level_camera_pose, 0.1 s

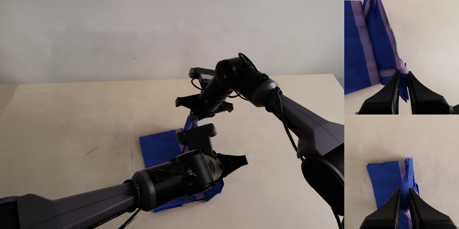R 70 542 406, -29 94 17, 96 27 9, 12. L 111 537 243, 34 83 43, 91 -40 5, 12. Camera 704, 0 80 60, 100 0 0
R518635351471594517596527509012 L528634311534583543591460505012

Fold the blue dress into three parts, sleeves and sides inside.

R510635351476595522597523509008 L520635310533582546591459509009
